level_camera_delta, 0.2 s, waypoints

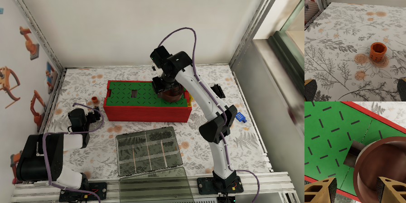R 54 651 496, -11 95 30, 92 -2 40, 45. L -347 813 472, -23 43 87, 97 2 25, 93. Camera 879, 1 84 54, 100 -1 0

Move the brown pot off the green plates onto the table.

R499504500500500500500 L500500500
